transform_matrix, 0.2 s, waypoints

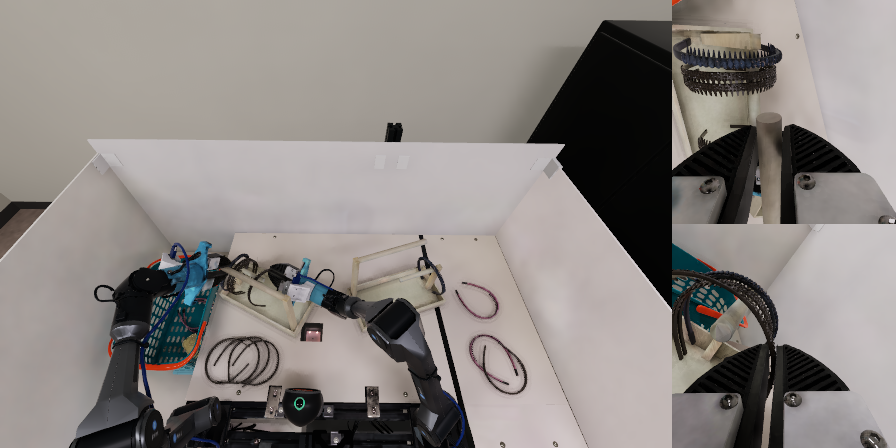R 383 158 147, 47 88 0, 68 -35 64, 5. L 334 273 243, 63 -31 -71, 64 -31 70, 17. Camera -61 -38 923, 64 0 -77, 1 -100 1
right matrix: -0.567 0.679 0.466 0.383 0.302 -0.354 0.885 0.158 0.766 0.643 -0.004 0.147; gripper: 0.005
left matrix: 0.440 0.643 0.626 0.334 0.898 -0.312 -0.311 0.273 -0.005 0.699 -0.715 0.243; gripper: 0.017

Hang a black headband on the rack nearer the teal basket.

right matrix: -0.546 0.689 0.477 0.388 0.314 -0.360 0.879 0.165 0.777 0.629 -0.020 0.143; gripper: 0.000
left matrix: 0.440 0.643 0.627 0.334 0.898 -0.311 -0.311 0.273 -0.005 0.700 -0.714 0.242; gripper: 0.000
